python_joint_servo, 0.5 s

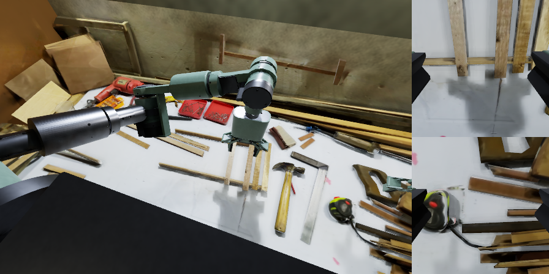R joints 115 -72 -64 -118 25 135 7, 493 -460 159, 24 0 -97, -5 -100 -2, 75. L joints 22 101 -34 -78 -57 108 -93, 486 26 157, 0 -1 -100, 8 -100 1, 74. Torso joints 597. Base. Head 20 54. Camera 103 21 744, 55 20 -81, 33 -94 -1
right.servo_j([2.014, -1.262, -1.109, -2.052, 0.434, 2.350, 0.123])
right.gripper.move(0.075)
left.servo_j([0.384, 1.763, -0.591, -1.368, -1.000, 1.887, -1.616])
left.gripper.move(0.074)
torso.move(0.597)
base.move(0.000, 0.000, 0.000)
head.move(0.347, 0.943)

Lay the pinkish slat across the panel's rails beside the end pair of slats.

finish()
